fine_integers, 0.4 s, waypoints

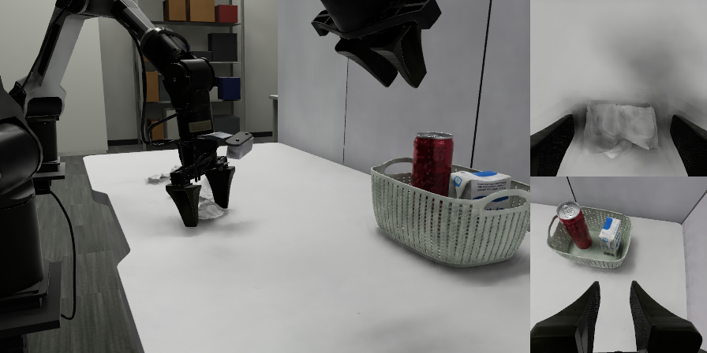R 394 -376 245, 67 14 -72, 21 -98 0, 29. L 268 -46 12, 8 -8 -99, -70 -71 0, 97. Camera 81 -800 255, 35 91 -23, 93 -36 0
39400,-37557,24536,-28307,-2952,-11322,2925,26756,-4577,1222,28651,-11732,1571,9666

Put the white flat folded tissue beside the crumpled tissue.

39000,-37333,24744,-28257,-3014,-11274,2954,26202,-4505,-145,28514,-12219,1417,8629
